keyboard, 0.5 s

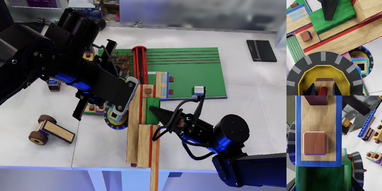R 57 526 324, -89 -9 44, 17 84 51, 52. L -39 460 338, 50 81 31, -42 54 -73, 20. Camera 700, 4 82 57, 100 -5 0

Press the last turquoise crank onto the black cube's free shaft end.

R> a8 r26 s11 i6 q3 j2 x41 L> a2 f14 w4 e1 l1 x20
